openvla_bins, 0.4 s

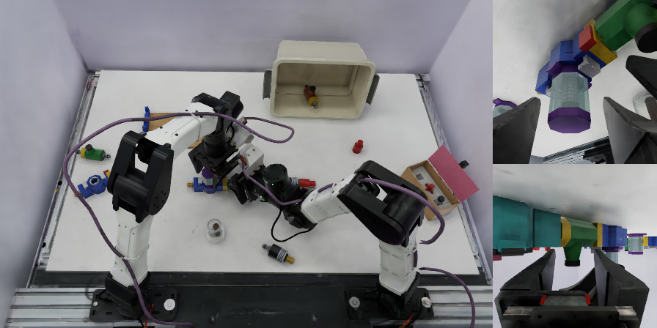R -23 41 1035, -69 -37 62, -68 62 -39, 51. L -103 31 1020, -1 53 85, 73 58 -35, 61. Camera 954, 1 -52 -85

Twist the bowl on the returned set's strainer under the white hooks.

128 128 128 128 128 128 30 128 128 129 128 128 128 58
